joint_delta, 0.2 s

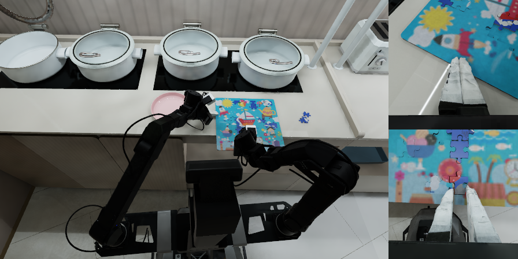R joints 37 98 -34 -11 -27 33, 301 -195 26, 69 -3 -73, -7 -100 -2, 19. L joints -36 152 -118 -1 -27 17, 489 -102 14, 36 -79 -50, -91 -41 -1, 0. Camera -113 44 809, 54 -4 -84, -6 -100 0

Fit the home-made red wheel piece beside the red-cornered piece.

R478511484514513487481 L500505493509504498500
